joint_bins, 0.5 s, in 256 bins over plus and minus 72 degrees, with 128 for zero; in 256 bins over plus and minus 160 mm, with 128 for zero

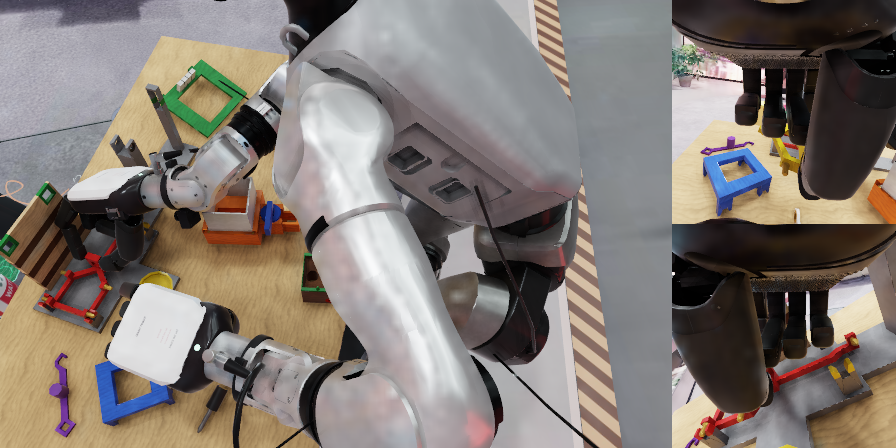R joints -75 -3 47 27 -15 50 -38, 352 112 221, 23 60 -76, 97 -22 13, 21, tips 6 94 209, -10 162 199, -14 79 131, -32 79 122, -51 87 115. L joints 19 61 2 -25 29 -3 43, 175 195 291, 10 -60 -80, -94 21 -28, 59, tips -53 -80 191, -71 -190 183, -50 -79 119, -66 -78 108, -83 -83 96. Camera -54 359 879, 8 -48 -87, -99 -17 0

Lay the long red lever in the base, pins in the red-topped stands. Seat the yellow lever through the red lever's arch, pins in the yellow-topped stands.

129 125 129 119 128 134 130 0 128 128 128 128 128 128 128 128 128 128 128 128 128 128 128 128 128 128 128 128 128 128 91 128 128 128 128 128 128 128 128 128 128 128 128 128 128 128
